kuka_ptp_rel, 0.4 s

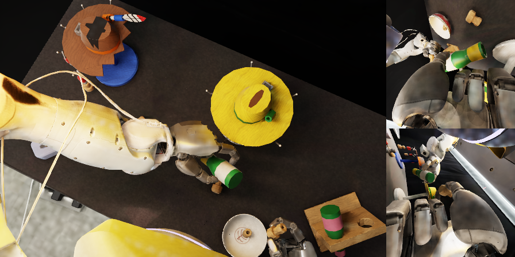R joints -14 -69 52 110 -37 -1 39, 267 -147 173, 13 93 35, -82 -10 56, 26, tips -43 -77 194, -40 -112 198, -22 -78 100, -2 -81 93, 16 -87 81. L joints 108 -42 -52 113 -62 -30 0, 347 14 154, -21 -63 -75, 96 -29 -3, 44, tips -47 70 193, -46 129 199, -20 79 100, 0 81 94, 18 85 83. Camera 246 37 955, 20 10 -98, 45 -90 0

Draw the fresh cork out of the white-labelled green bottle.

R: PTP_REL {A1 -4.48, A2 2.41, A3 6.03, A4 0.05, A5 -2.23, A6 1.71, A7 -2.23}
R: GRIP(0.0)
L: PTP_REL {A1 6.29, A2 4.07, A3 -14.92, A4 -0.09, A5 -27.35, A6 0.23, A7 -3.69}
L: GRIP(0.0)
